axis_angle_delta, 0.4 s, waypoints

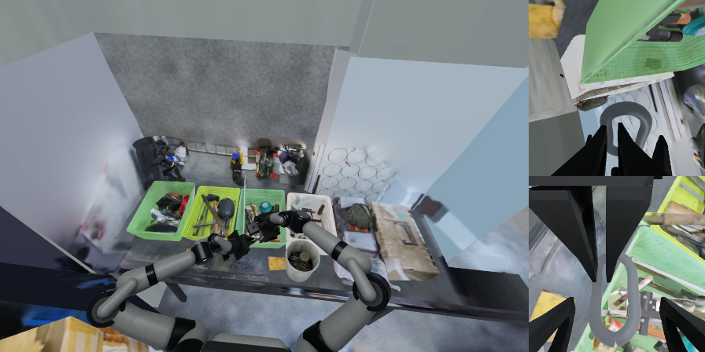R 435 11 200, -4 50 -87, 83 50 25, 67. L 411 35 180, 55 -65 -53, 83 51 24, 9. Camera -46 -30 1044, 70 4 -71, 7 -100 2

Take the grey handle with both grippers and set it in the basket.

right position: 0.0 0.0 0.0; rotation: -0.10 0.11 -0.99 0.3; gripper: 6.6
left position: 0.0 0.4 0.4; rotation: 0.63 0.72 0.29 0.6; gripper: 0.0
